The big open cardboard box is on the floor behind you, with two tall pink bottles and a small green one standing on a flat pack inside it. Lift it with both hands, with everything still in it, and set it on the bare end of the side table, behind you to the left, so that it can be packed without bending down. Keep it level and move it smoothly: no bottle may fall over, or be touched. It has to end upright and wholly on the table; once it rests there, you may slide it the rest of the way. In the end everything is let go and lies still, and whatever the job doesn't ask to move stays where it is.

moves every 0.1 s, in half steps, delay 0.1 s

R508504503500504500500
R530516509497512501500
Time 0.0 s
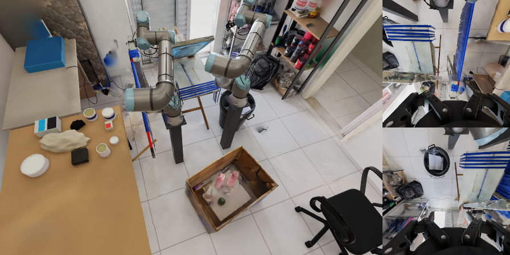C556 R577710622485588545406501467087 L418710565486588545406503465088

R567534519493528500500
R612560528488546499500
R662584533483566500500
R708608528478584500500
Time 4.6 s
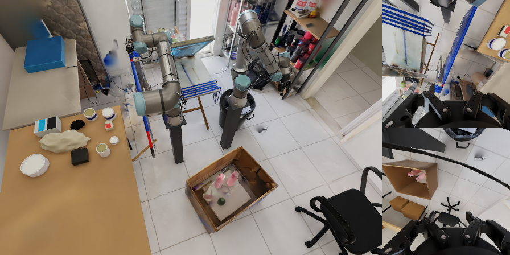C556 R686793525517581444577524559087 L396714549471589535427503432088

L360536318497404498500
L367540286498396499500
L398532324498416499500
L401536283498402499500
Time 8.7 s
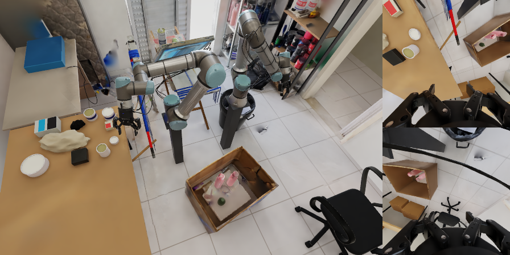C556 R686792525518581444577524559087 L408745393498587450600499496088

L660664357515476486500
L635630391512480489500
L665640397514480490500
L694648407514480490500
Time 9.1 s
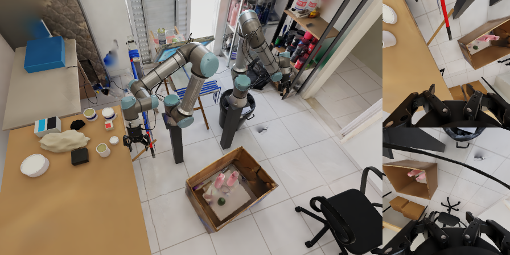C556 R686792525518581444577524559087 L425763377508589455600494505088

L661620431512484493500
L693634440512482493500
L721642457513480495500
L679614472511484495500
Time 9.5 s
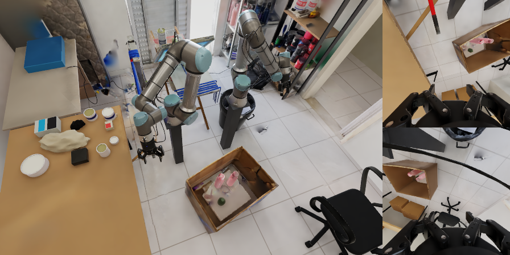C556 R686792525518581444577524559087 L446779368514591461599490512088

L706624488512484496500
L719628509511484498500
L677600514508486498500
L687604531508486498500
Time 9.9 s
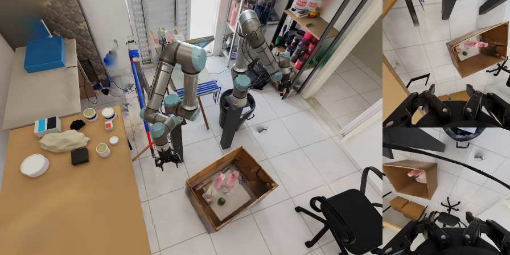C556 R686792525518581444577524559087 L471794366518593467597488519088

L686602547507486500500
L686602561507486500500
L676594569507486500500
L648578567506488502500
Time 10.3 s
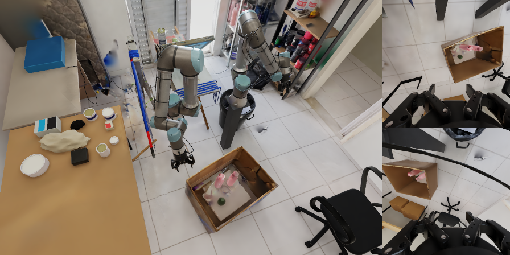C556 R686792525518581444577524559087 L493806372520593471596487524088

L610558556504492501500
L571536538
L539522524
L520510514
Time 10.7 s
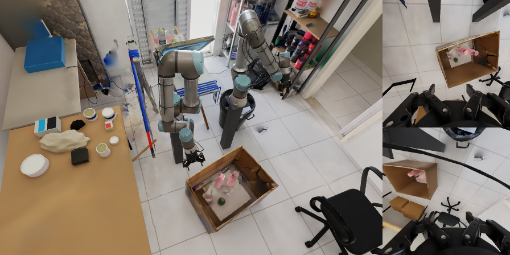C556 R686792525518581444577524559087 L506812378521594473595487527088

L508506506
L503502502
hold
hold
